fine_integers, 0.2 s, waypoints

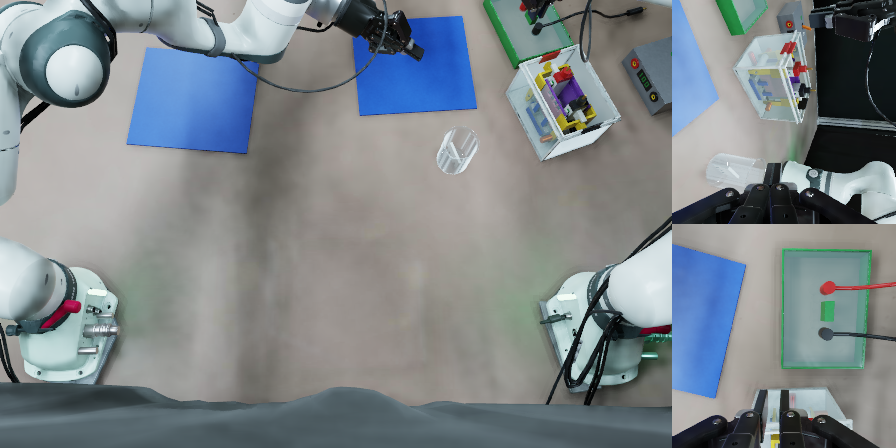R 573 -408 193, 0 -2 -100, 33 -94 2, 13. L 469 -158 201, -33 -87 -36, -12 -34 93, 0. Camera -172 1 1146, 29 0 -96, 1 -100 1
57275,-40807,19265,30738,5170,12,1336,46855,-15804,20086,19150,-3466,-2492,0

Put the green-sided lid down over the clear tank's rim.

61887,-42562,18817,30988,5351,-26,1385,46842,-15808,20076,19148,-3469,-2499,10
